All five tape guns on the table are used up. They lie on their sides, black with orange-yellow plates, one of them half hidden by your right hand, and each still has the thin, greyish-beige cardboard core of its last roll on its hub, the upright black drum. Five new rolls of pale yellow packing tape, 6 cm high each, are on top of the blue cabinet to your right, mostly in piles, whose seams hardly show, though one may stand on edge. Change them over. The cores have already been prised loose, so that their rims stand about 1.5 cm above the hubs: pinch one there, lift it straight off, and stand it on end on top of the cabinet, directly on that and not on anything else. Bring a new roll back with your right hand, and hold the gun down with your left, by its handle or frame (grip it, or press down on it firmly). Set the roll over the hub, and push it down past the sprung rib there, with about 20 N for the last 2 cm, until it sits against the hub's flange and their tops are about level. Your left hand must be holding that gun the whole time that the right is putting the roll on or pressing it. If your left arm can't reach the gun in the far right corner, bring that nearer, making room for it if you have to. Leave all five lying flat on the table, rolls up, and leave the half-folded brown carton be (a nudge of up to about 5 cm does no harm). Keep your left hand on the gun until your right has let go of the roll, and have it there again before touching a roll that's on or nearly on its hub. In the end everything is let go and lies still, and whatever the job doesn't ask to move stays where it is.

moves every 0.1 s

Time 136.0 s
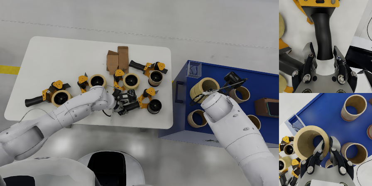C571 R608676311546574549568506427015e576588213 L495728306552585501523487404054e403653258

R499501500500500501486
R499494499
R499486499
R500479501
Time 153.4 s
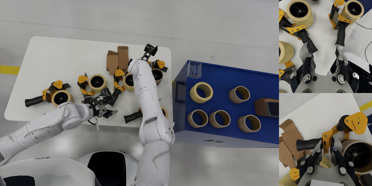C571 R528717373525580555586508450024e525652262 L479707305570563533550490414068e368665242

R503492503
R502496502
R502496502
R502496502
R502496502
R502497502
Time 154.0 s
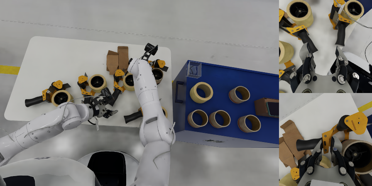C571 R528716373525579555586508450024e525651262 L479707305570563533550490414068e368665242

R502498501
hold
hold
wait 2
R499487493500494500490
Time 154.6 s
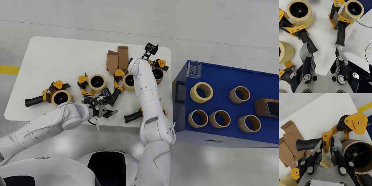C571 R529715373524579556587508451024e527651261 L479707305570563533550490414068e368665242

R499474486500487500490
R501474479501483499490
R500483472501482499490
R499492467500482499490
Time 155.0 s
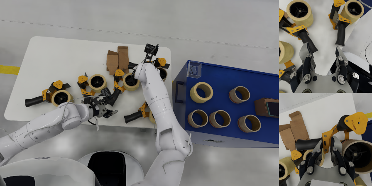C571 R528706364511579561596507472024e542652251 L479707305570563533550490414068e368665242

R500493467500482499490
R501495469500482500490
R501496469500482500490
R502499469499483500490
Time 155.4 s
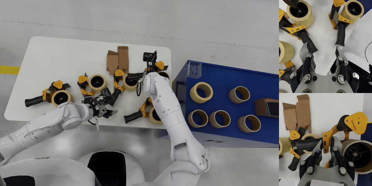C571 R527705352495579562600507499024e554649239 L479707305570563533550490414068e368665242

R502499469499483500490
R502503471500483500490
R502507473500483500490
R502517476499483500490
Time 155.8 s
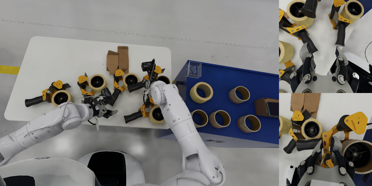C571 R525707342479579558597507525024e562645230 L479707305570563533550490414068e368665242

R502523480499483500490
R503532486499485500490
R504537491499487500490
R503525495499494500490
